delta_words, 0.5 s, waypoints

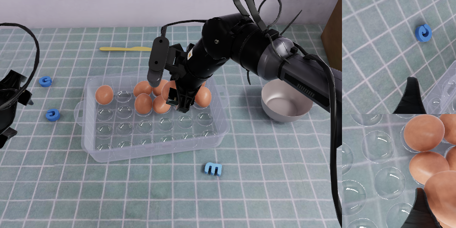R -2 451 413, -38 87 30, 17 -26 95, 50. L -290 400 309, -9 82 56, 46 -47 75, 55. Camera 543, -1 79 61, 100 2 0

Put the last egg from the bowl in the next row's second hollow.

R left 117 down 33 away 1 tipaway 2 tipleft 11 close 6 L down 1 tipaway 0 close 1
